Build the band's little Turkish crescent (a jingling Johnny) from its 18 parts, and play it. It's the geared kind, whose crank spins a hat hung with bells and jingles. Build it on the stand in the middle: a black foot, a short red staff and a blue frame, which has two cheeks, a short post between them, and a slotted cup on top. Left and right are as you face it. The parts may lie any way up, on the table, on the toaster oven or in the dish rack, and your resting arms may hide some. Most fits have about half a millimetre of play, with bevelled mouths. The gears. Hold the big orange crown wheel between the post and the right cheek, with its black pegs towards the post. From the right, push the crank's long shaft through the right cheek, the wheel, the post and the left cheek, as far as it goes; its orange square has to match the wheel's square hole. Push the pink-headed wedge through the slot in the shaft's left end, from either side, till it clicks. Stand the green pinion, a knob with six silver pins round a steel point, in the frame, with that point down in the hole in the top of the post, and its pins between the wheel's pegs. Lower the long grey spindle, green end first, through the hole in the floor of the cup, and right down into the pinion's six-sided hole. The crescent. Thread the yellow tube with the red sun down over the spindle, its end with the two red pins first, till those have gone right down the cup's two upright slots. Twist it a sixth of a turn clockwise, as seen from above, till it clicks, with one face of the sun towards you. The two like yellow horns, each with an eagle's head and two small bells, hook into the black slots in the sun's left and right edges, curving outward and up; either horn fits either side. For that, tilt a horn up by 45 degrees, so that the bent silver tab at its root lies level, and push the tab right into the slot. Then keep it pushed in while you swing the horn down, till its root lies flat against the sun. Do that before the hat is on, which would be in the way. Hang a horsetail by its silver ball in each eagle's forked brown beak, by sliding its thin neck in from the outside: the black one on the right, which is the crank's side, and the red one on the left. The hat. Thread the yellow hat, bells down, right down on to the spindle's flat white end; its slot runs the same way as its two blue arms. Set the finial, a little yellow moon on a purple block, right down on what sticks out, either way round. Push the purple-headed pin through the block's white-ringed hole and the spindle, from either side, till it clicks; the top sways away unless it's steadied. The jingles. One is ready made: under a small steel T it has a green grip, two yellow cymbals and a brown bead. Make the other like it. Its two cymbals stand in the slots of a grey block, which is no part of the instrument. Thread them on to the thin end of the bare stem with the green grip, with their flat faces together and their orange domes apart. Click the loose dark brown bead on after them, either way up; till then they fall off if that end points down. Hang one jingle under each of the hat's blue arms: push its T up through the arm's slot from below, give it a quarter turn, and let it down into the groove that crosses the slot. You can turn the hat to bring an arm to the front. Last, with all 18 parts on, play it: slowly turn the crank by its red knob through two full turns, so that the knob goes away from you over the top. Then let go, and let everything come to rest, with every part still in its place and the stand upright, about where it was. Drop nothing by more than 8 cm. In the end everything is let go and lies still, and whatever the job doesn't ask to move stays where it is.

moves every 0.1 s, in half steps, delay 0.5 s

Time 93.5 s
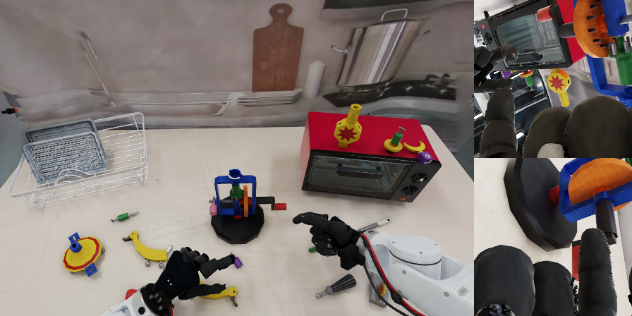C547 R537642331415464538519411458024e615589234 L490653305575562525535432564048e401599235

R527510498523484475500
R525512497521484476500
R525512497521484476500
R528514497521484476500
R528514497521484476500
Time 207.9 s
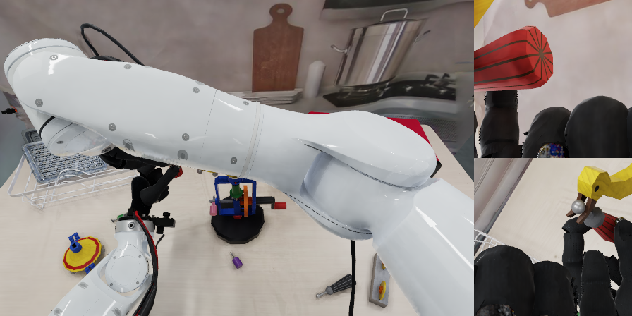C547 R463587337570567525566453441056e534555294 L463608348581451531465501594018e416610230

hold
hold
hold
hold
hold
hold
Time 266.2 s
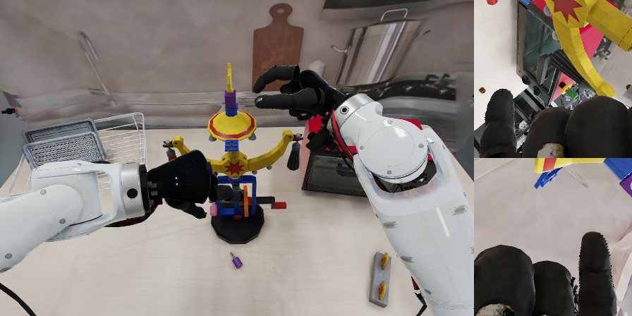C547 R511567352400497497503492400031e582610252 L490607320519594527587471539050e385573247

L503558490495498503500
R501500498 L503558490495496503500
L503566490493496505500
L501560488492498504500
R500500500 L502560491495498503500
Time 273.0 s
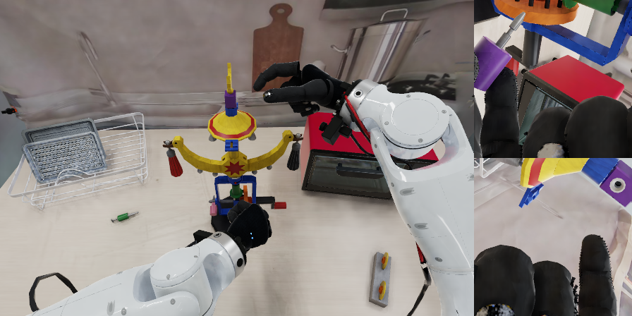C547 R513566351404488474528480406036e584605260 L507634323486588545565474572014e409601250

R509492502496490502500 L522430515517482491490
R509492502496492502500 L522434515517486491490
R508494503495492503500 L517434514517486491490
R508494503495490503500 L517430514519484489490e548514507
R508494503496492502500 L519434512517486491490e549512506
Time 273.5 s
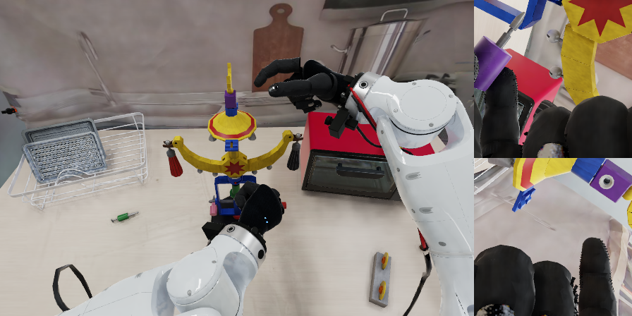C547 R514564351407485467535476410041e584603263 L511620326484582554553461575014e417605251

R505494504496492502506 L514436511516484490490
R503494502495490503506 L513430513519484489490
R505494504495490503500 L514434511517486491490
R508494503493490502500 L509438517517486491490
R508492503493488502500 L507434523520484488490
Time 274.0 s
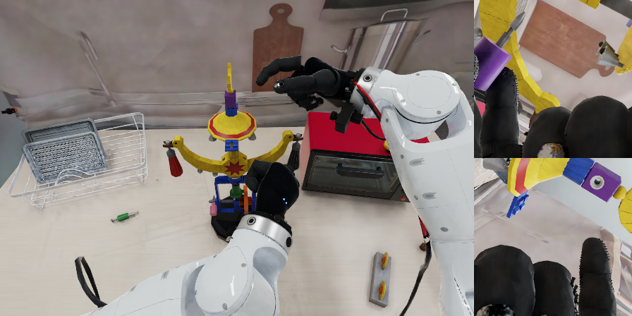C547 R516563352410481460544472414041e584601267 L516601330481573566537444574014e429608255

R508492503496490502500 L504444524517486491490
R509488502496492502500 L497450533517486491490
R512486501495490503500 L489450543519484489490
R510486503495490503500 L488452541516484490490
R509488502496492502506 L487464538513488490490
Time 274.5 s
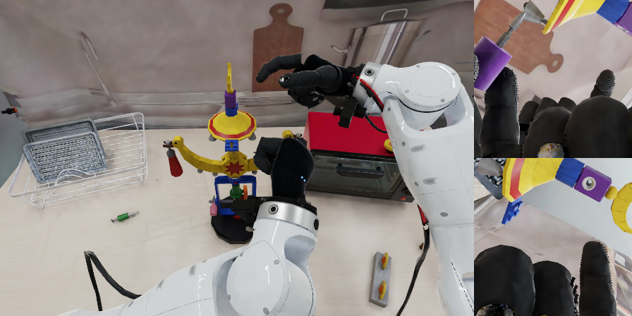C547 R517562352415476453552469421046e584598270 L518585334477563574521429567014e440609258

R507488501497494500506 L487474536511492493490
R507490501497496500500 L486480530508492496490
R506492499499496502500 L490480523508494496490
R506494499 L492482519507496495490
R504494501500498500500 L495484516505496497490
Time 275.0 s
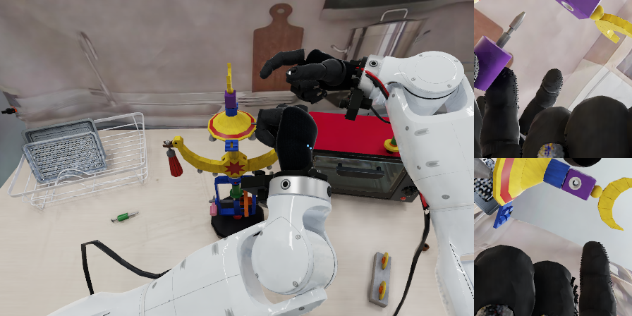C547 R519560352419472448559466427049e583594274 L517575342472555579507419559014e447607263

R504492501497496500500 L494484513505496497490
R504494501 L494486513504496495490
R504494501 L493488515504496495490
R504494498 L493486512504496498490e495486519
R504496498 L494490508e492486519
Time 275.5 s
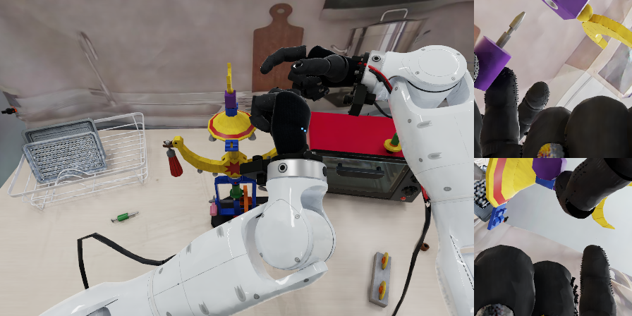C547 R520558352421471446561466429051e583593276 L515572348470551580502416554014e449605265

R503496500 L499490504
R503496500 L499496502
R503496500 L500496500
R503498500 L500496500
L500496500
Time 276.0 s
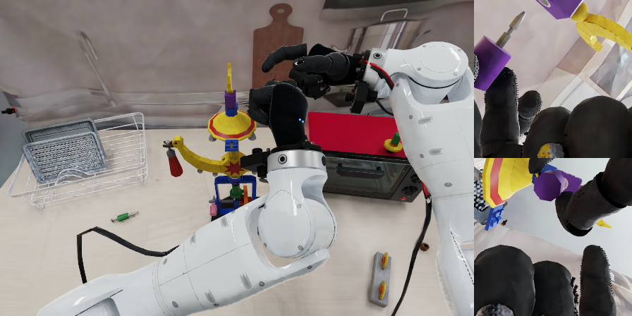C547 R520558352422470445562465430051e583592276 L514570351468550581499415552014e450603267

L500496500
hold
hold
L494498498
L487498497
L482502496
L487504497
L494502498
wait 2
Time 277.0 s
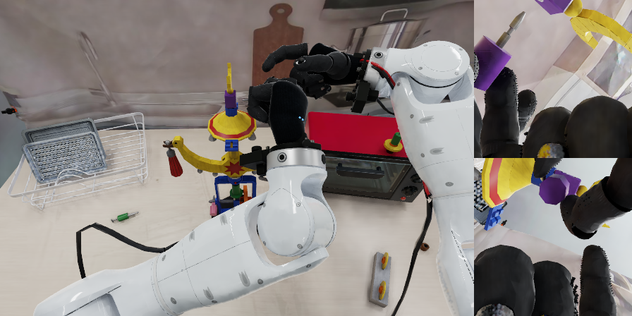C547 R521557352422470445562465430051e583592276 L513569350469549581499414552014e449603268

L497504500
L497504500
hold
hold
hold
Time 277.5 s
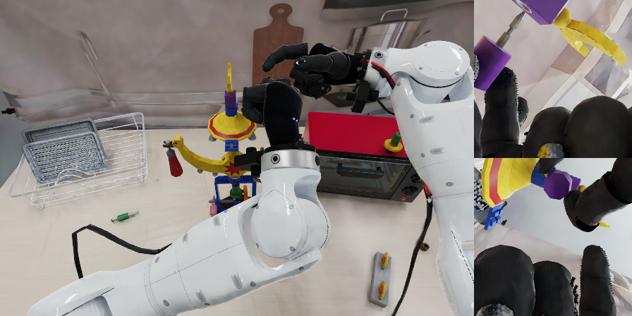C547 R521557352422470445562465430051e583592276 L511569350469549581499414552014e447603268

L499500502
L496500502
L492500501
L489500501
L487500500
L486498499
L486500499
L492500501
Le497494508
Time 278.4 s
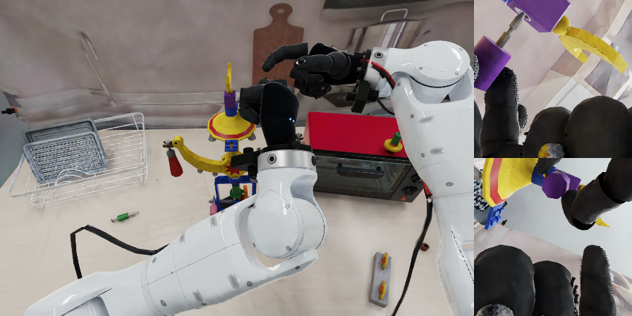C547 R521557352422470445562465430051e583592276 L510569350468550581499415552014e446603268

hold
hold
hold
hold
L498500499498500499490
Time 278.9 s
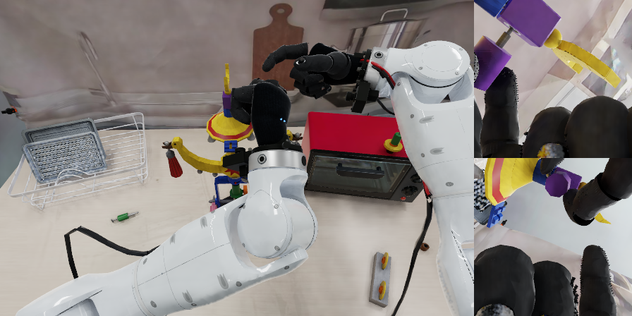C547 R521557352422470445562465430051e583592276 L507569350468550581499415552014e444603267

L494498498500498497490
L490498500
L490500500501500496490
L493500499
hold
hold
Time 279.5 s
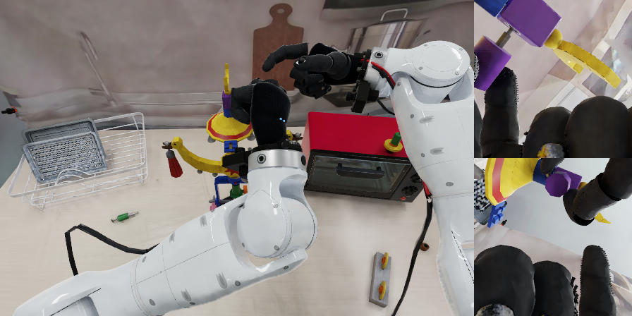C547 R521557352422470445562465430051e583592276 L507569350468550581498415552014e443603268

hold
L499500502500504500490
L499500502500508500490
L499498502500508500490
L500498500498508499490
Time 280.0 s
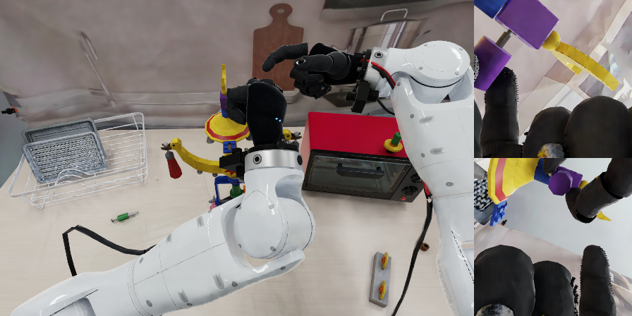C547 R521557352422470445562465430051e583592276 L506569350469550581496415552014e442603268

L497498500
L494498501
hold
hold
hold
hold
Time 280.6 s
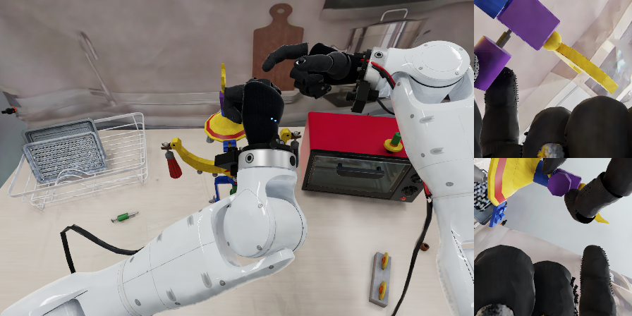C547 R521557352422470445562465430051e583592276 L505569350474551582499415553014e439603267

L497500500500498500490
L494500501500496500490
L496500502
hold
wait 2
L496502499501498498490
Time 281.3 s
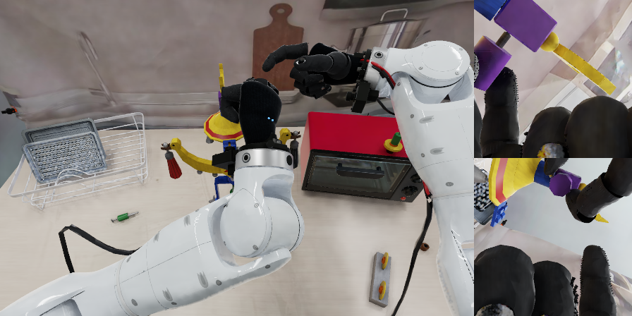C547 R521557352422470445562465430051e583592276 L504569350474551582498415553014e438603267

L490502500
L490502500501496498490
L490500503
L496502502
hold
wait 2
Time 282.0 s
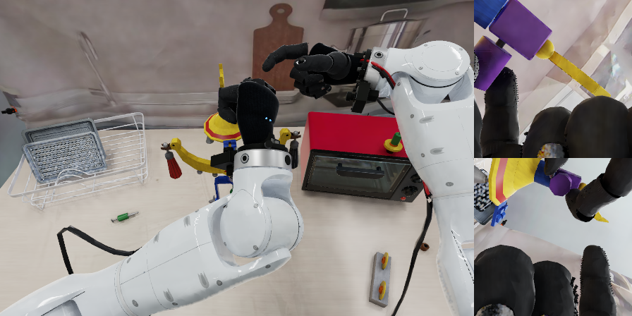C547 R521557352422470445562465430051e583592276 L503569350473551582497415552014e438603267

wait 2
L504502501499500502490
L510502500499500504490
L511502499
L514502498499500504490
L516502500499500507490
L513502500499500507490
L507500498
L504500498
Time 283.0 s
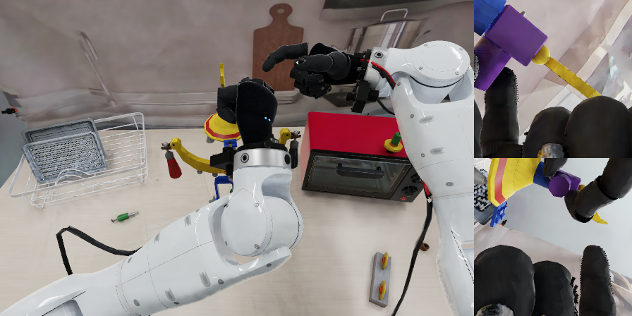C547 R521557352422470445562465430051e583592276 L503569351471550582497414552014e439603267

L504500498
L504500498
L504500498
hold
hold
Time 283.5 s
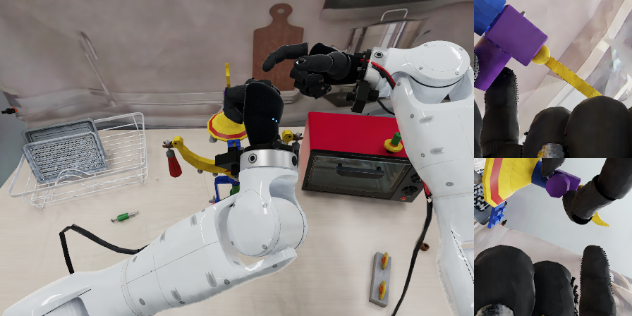C547 R521557352422470445562465430051e583592276 L504569351469549581500415552014e440603268

hold
L500500500500500500519
L500500500500500500519
L500500500500500500513
hold
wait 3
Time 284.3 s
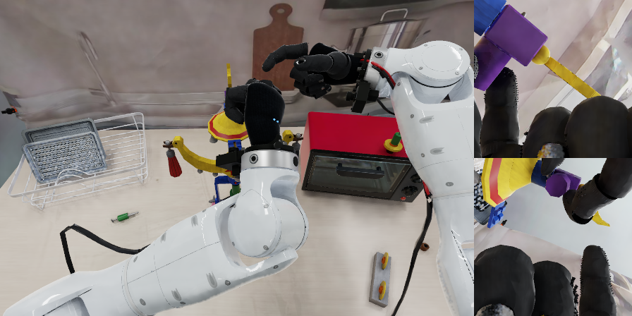C547 R521557352422470445562465430051e583592276 L505570350469549581501415552026e440603268

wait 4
L507486478
L515474456
L508478435497502495500
L493492428492502494500
L491498450495500496500
L476512463494500495500
L457528464489500494500
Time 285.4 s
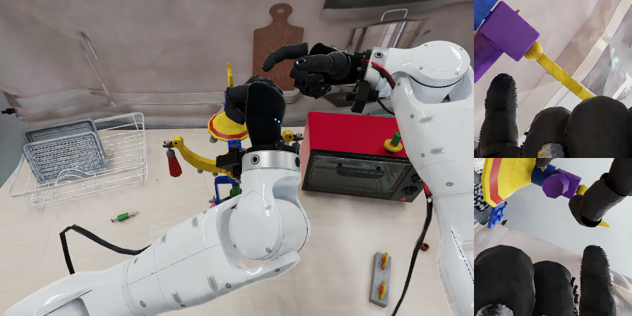C547 R521557352422470445562465430051e583592276 L506567346468549581501415552028e440603267

L450532460488500493500
L448536466488500493500
L444540474487500490500
L439540480487500490500e451514443
L463522489492500494500e475512457
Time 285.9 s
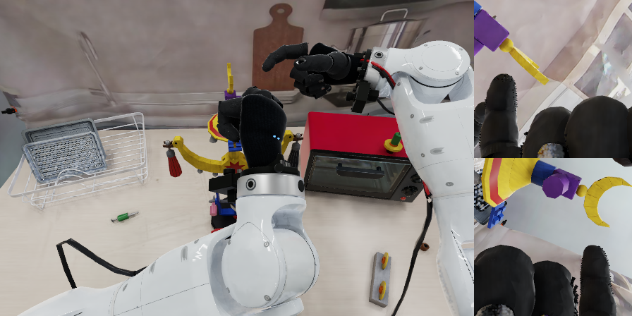C547 R521557352422470445562465430051e583592276 L502567335470555578497417556028e439606262

L464528494492498494500
L453538498492498491500
L440546498489498491500
L463526499494500495500
L464526500494500495500
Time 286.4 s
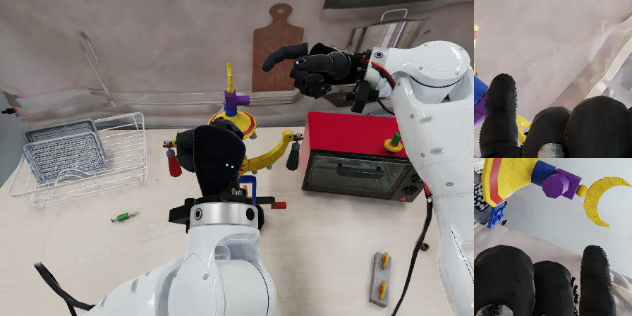C547 R521557352422470445562465430051e583592276 L489576328474564572492424565028e426609252

L455540502491500493500e460490463
L443548504489498491500e454486458
L463530501492498494500
L466530501494498495500
L460544502492498491500
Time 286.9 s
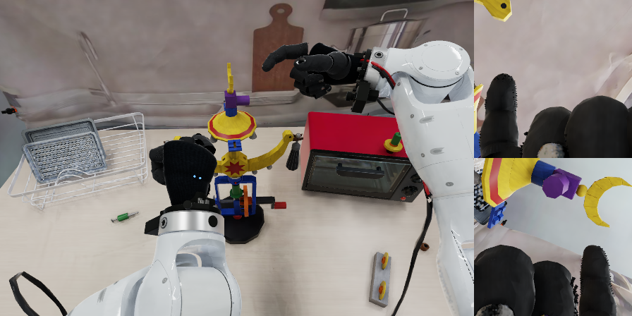C547 R521557352422470445562465430051e583592276 L479586328479572566487431571028e416607244

L449554503487498490500
L466532501494498495500
L466530501494498495500
L462548503489500491500
L451556504488498493500
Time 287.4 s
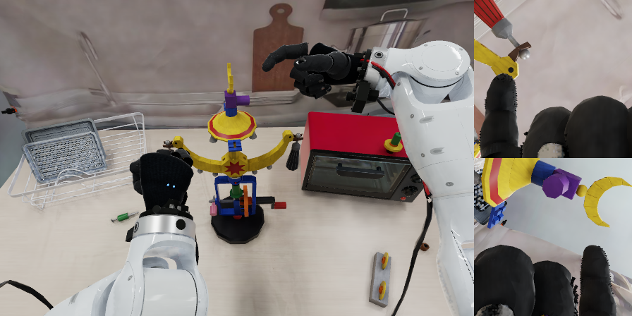C547 R521557352422470445562465430051e583592276 L470595328484578561483437576028e407604238

L469534501492498497500e487492474
L470534502494498495500e492496471
L465552503489498491500
L451560504486498492500
L469534504494498495500
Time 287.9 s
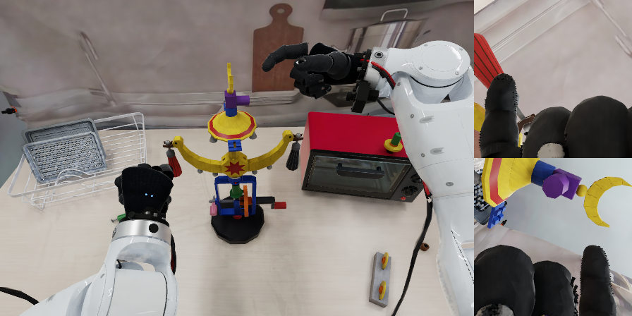C547 R521557352422470445562465430051e583592276 L459609329491585552478448582028e398597233

L469532506495498496505e504506472
L465550508489498491505e506508467
L451562510486496492500
L468536508492498497500
L470536509492498497500
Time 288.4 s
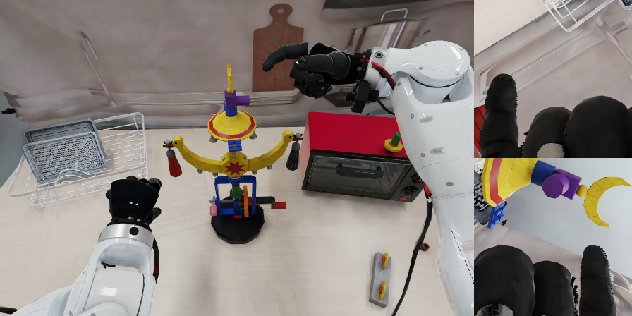C547 R521557352422470445562465430051e583592276 L451619330495589545474456586028e394593227

L466550514491500493500e508508483
L454560517488498493500e509510482
L468538508492496497500
L469534511492496497500
L466548514489498491500
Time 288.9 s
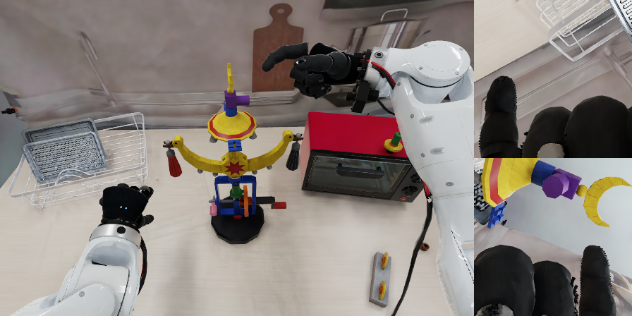C547 R521557352422470445562465430051e583592276 L445631332502593537471466589031e394593223

L454556520489498491500
L470532515495498496500
L469534514494496495500
L466548517489498491500
L456552517489496491500
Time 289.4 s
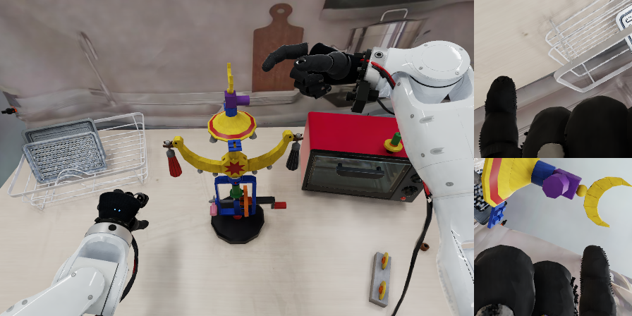C547 R521557352422470445562465430051e583592276 L436643335508596527468476592031e395595222

L470532512494496495500
L475528509495496496500
L480528509494498495500
L477526510494498495500
L480518509
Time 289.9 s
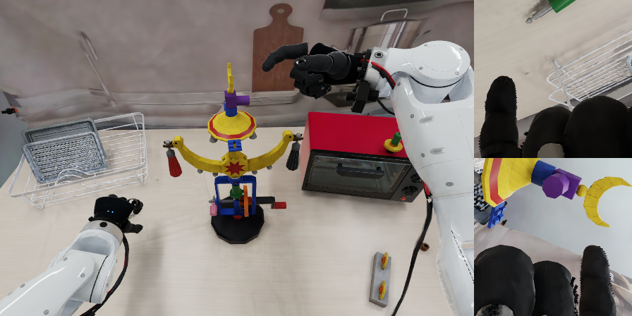C547 R521557352422470445562465430051e583592276 L428655339515597519466487593031e396596223

L485516506497498498500
L489514504
L489510504498498499500
L489510504498498499500
L491510505497498498500
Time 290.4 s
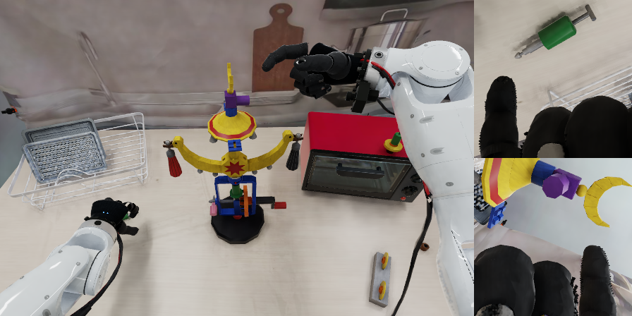C547 R521557352422470445562465430052e583592276 L423662340518597515464492593031e398598225

L491510505
L492506504
L496502502
hold
hold
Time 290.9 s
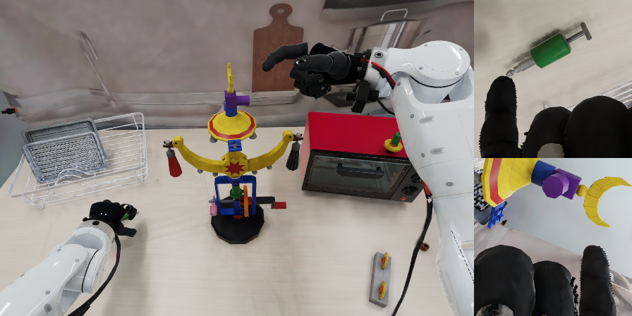C547 R521557352422470445562465430052e583592276 L421665341520597513463495593031e398599226

hold
L478496521501500498500
L456492539
L448490543503500500500
L456498537
L464508530
L473510525501500498500
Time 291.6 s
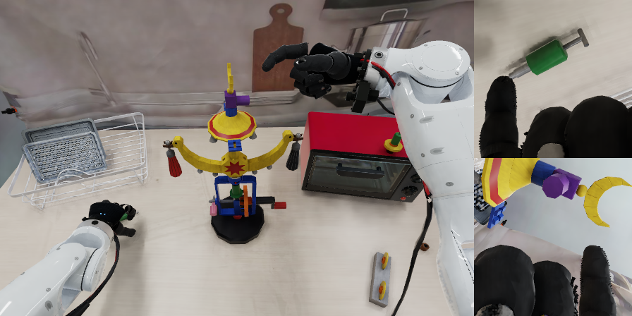C547 R521557352422470445562465430052e583592276 L420666343521597512463497593032e399599228

L487516513
L495522503
L502522501
L502518501
L502512501
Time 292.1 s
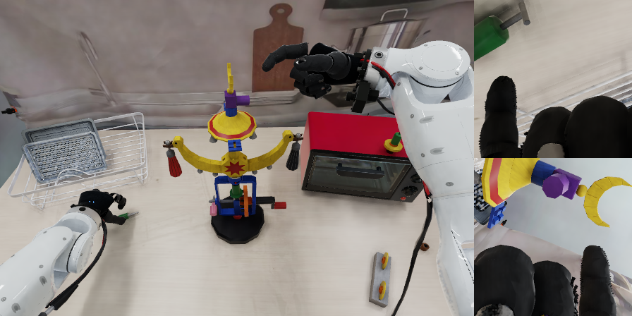C547 R521557352422470445562465430052e583592276 L410666352522597514463495593032e400599233

L503512500
L503514500
L503518500
L503512500
L501506498500500500467
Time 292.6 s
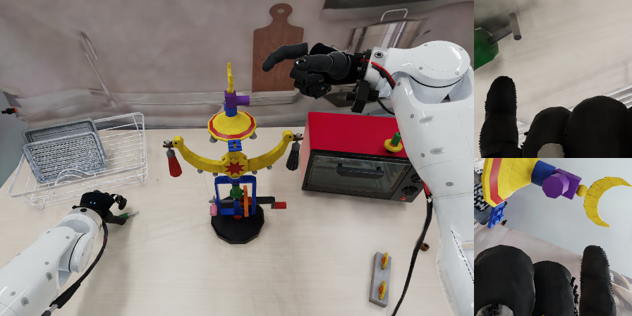C547 R521557352422470445562465430052e583592276 L409670353522596514463495593032e402600235

L502504497500500500467
L500504497499500502490
L501504496499500502490
L501504496499500502490
L500504497
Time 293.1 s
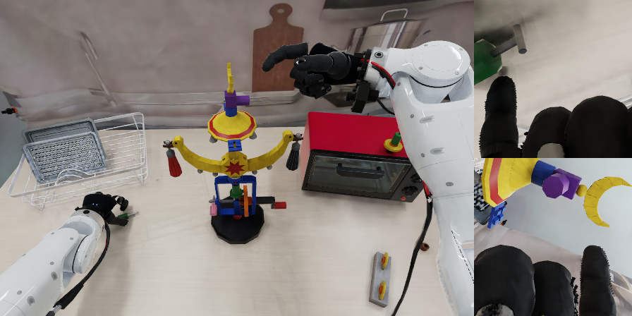C547 R521557352422470445562465430052e583592276 L409672353522596514463495593014e403601236

L500504497
L501504498
L501504498
L500504497
L500504497
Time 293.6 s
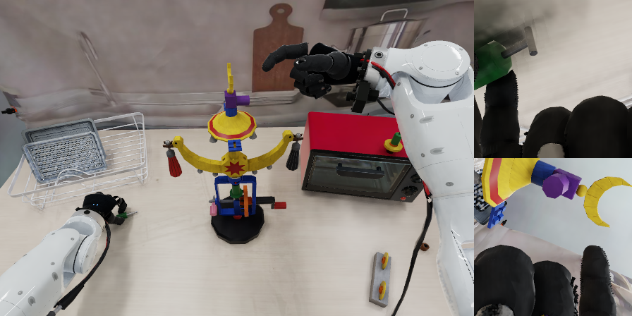C547 R521557352422470445562465430052e584593275 L409672353522597514463494593014e402601236

L500504497
L501504498
L501502498
hold
L500502497
L500502497
hold
R512522484503504492500 L501482498
R525544469506508487500 L502460497
R524542473506508489500 L499454504
R522544472507508488500 L512444504504500495490
R526550467507510485500 L528440494500498490490
R522542472504508488500 L527446498501500493490
R520536475506508489500 L538464494499500492490
R523538475507508488500 L552478482496498486490
R527544473507508488500 L564482477494500482490
R515526484502506494500 L539482493499500489490
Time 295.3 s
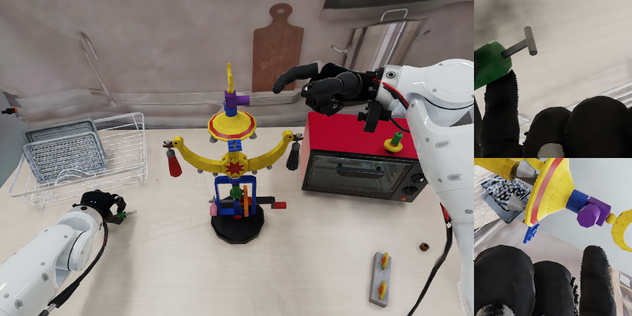C547 R527568345415483450553462424052e590597266 L413665350525596510462500593014e400599233

R515526484502506494500 L536482493499498492490
R522532479505508491500 L549484483494498488490
R527542475506508489500 L565486475492500484490
R515526484505504494500 L540486488499500489490
R515526484503506492500 L540488488499500489490
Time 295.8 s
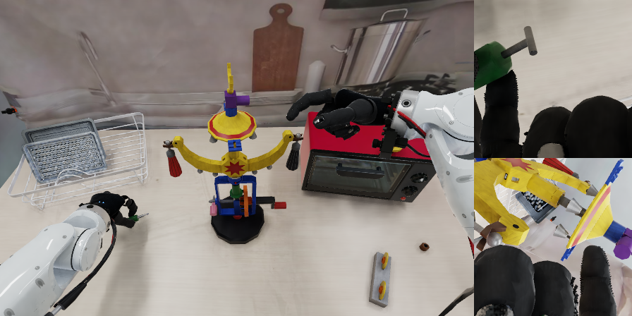C547 R532577339411493455544461419052e596600255 L425662344535594504463510592014e399599230

R523534480506508489500 L550490481494498488490
R527542475506508489500 L564490477492498484490
R515526484503506492500 L543490488497500490490
R515526484503506492500 L540490488497500490490
R523532480507508491500 L552490482494498488490
